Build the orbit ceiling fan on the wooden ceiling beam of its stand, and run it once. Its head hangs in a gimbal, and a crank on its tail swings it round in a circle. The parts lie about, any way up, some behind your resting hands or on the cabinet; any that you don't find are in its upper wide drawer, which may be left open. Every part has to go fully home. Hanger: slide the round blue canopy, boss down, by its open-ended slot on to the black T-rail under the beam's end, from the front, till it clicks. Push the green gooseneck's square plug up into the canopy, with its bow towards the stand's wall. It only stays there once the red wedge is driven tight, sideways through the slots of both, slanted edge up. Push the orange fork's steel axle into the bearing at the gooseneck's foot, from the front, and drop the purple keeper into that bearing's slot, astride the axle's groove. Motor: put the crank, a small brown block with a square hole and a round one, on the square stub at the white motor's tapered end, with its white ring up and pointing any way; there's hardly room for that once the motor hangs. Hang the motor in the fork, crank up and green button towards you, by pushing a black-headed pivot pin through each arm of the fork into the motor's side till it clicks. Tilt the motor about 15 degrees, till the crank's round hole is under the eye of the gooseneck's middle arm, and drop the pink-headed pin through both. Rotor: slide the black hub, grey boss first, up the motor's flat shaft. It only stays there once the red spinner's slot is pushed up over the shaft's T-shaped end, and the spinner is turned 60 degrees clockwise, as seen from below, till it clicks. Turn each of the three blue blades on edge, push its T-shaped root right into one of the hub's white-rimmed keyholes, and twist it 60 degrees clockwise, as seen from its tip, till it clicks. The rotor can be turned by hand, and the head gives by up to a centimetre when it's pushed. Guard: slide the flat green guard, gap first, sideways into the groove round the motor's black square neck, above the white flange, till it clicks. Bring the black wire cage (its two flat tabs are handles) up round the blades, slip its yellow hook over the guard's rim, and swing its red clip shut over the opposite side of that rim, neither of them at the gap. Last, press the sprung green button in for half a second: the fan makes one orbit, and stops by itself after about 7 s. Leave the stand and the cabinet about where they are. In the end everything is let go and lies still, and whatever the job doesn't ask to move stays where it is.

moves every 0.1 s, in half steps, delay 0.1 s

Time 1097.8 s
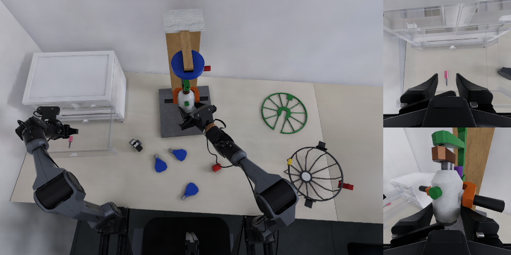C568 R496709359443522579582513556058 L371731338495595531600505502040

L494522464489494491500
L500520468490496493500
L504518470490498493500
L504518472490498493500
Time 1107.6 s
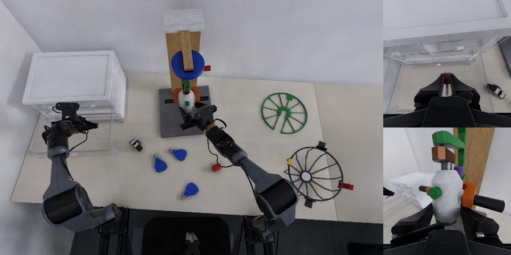C568 R497709359442521579582512556058 L392724349492581559600509501013

R504506502 L562436522536502500490
R502506502 L564436526536504500490
R502506502 L562436526536504500490
R502506502 L562436528536504498490
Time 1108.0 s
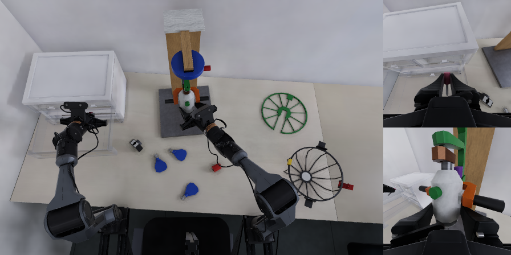C568 R497709359442521579582512557058 L402717352494570571600509500013

R502504502 L562434530536504498490
R502504502 L562434530536506498490
R502504502 L562434534536506500490
R502506502 L562432536536508500490
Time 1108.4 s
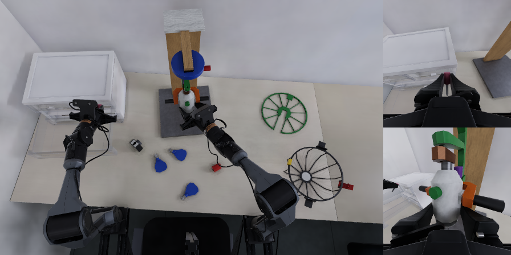C568 R497709359442521579582512557058 L414708358498555583600509496013

R502506502 L562432536536508500490
R502504502 L540448526526504500490
R502504500 L542450523524506499490
R502506502 L552450527526510498490
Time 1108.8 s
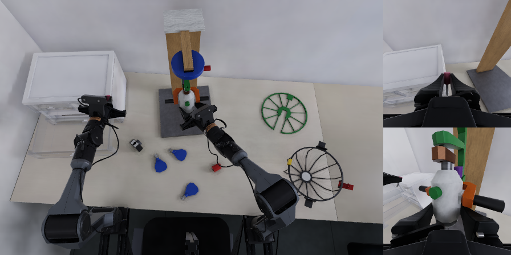C568 R497709359442521579582512556058 L423701363502543590599510493013

R502506502 L564442534528512498490
R502506502 L546452529524508499490
R502506502 L548448523524510497490
R502504500 L557442518526512494490
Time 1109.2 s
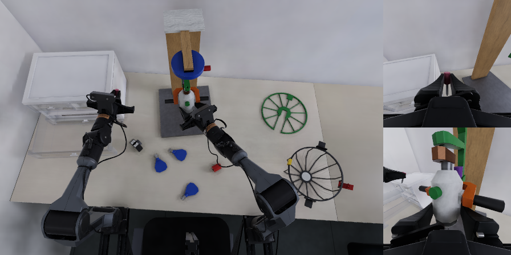C568 R497709359442521579582512556058 L432696366507533594599510489013

R502504500 L571434518530516492490
R502504500 L555444515524512495490
R502504500 L557444510524514493490
R502504500 L564442506526516492490
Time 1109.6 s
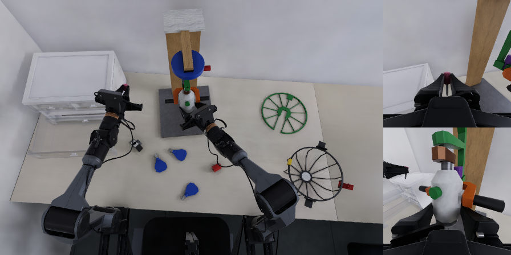C568 R497709359442521579582512556058 L441690368514522596598509483013

R502504500 L576436505527518490490
R500504500 L558446504522514493490
R500504500 L558446498521514491490
R500504500 L566444494521518489490
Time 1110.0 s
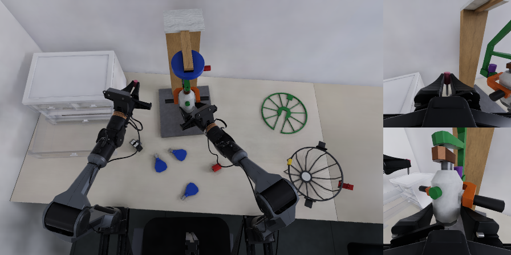C568 R497709359442521579582512556058 L452684369524511597597507475013

R500504500 L579440489523522487490
R500504500 L560448492519516489490
R500504500 L559448486519518489490
L567448482519520489490
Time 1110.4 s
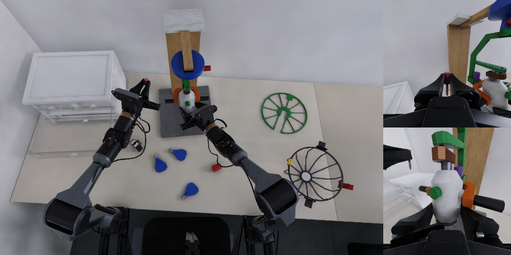C568 R497709359442521579582512556058 L463678367534501594594504466013

L579444475521524487490
L559452480517518489490
L557452476517520489490
L564452470517524487490
